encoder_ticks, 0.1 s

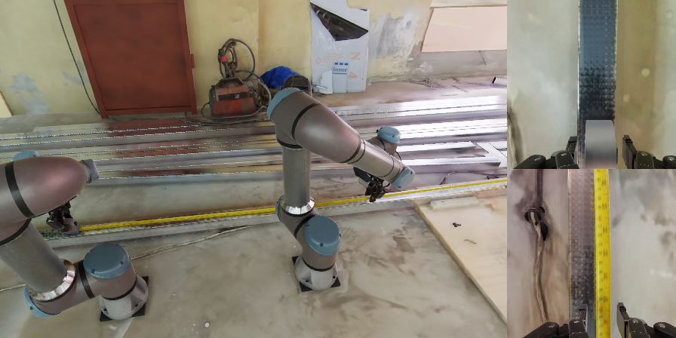R joints 20 -97 133 -127 -90 -159, 252 -635 98, 1 -1 -100, -100 1 -1, 34. L joints 110 -101 134 -123 -93 111, 280 563 102, 0 -6 -100, 100 0 0, 50. Camera -620 -10 1003, 77 -12 -62, -15 -99 0
2271,949,3558,600,1021,242,34,3301,902,3578,646,995,3312,50

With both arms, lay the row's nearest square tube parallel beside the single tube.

2271,947,3558,603,1021,243,34,3301,901,3576,651,992,3312,50
